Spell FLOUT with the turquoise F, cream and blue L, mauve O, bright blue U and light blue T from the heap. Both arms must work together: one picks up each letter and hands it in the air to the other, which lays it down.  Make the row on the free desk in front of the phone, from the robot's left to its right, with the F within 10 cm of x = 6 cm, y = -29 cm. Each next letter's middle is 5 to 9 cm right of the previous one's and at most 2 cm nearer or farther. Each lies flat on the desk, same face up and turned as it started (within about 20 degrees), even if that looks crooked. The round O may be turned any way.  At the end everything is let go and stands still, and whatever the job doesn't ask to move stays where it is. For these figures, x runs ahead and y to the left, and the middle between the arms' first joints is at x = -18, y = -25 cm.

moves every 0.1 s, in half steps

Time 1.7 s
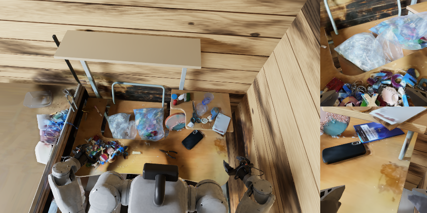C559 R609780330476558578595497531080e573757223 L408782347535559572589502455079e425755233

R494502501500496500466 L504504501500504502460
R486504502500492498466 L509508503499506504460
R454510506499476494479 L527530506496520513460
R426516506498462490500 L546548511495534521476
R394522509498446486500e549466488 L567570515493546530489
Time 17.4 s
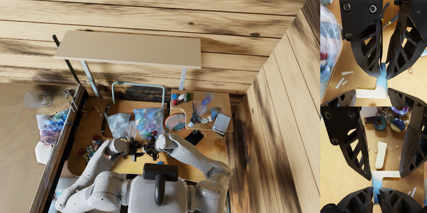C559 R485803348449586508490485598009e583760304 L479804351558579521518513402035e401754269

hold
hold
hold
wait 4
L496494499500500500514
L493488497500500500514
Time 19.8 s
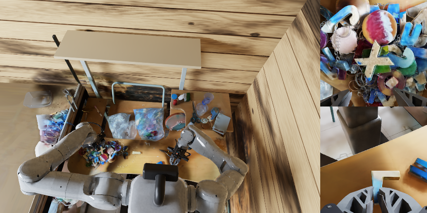C559 R525816330465578448417499555008e598747306 L404802358499600509412504453048e383696287

R500518498e506474521 L437526500488556502500
R509510503 L476524500491538497500
R507504503 L492514503497520496500
R504502501 L501504504500510498500e501496506
Re505470519 Le504480512
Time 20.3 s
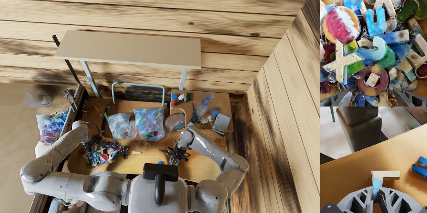C559 R525818329465578448417499555008e599743308 L398806358502600504403503476048e383701288

Re505472519
R511502504
hold
hold
hold
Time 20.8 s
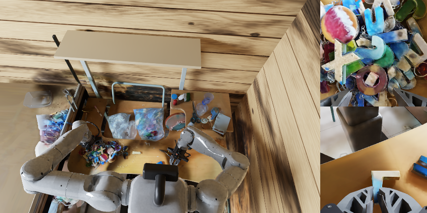C559 R526818330466578448416500555008e600741310 L398806358502600504403503477048e383699289

hold
hold
hold
hold
hold
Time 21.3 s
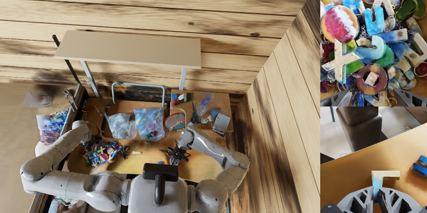C559 R526818330466578448417500555008e600740310 L398806358502600504403503477048e383699289

R500500500500498500510 L500502500
R500500500500498500510 L500506500
R498498500500500500508 L502516500
R498496498e503474516 L502522498e502498512
R501482504e507464519 L502526498e506484521
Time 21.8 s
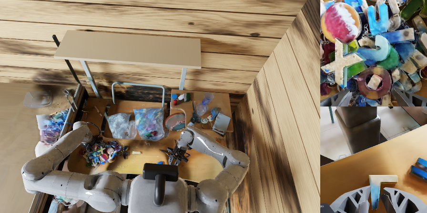C559 R525817329465578448417500555018e600738311 L399809359503600505403504476048e383701290

R512470512 L495526497
R513462520 L497520496
R516462522 L498510498
R511472518e505466515 L498504500500502502485
R506484513e503466516 L500502498502502502485
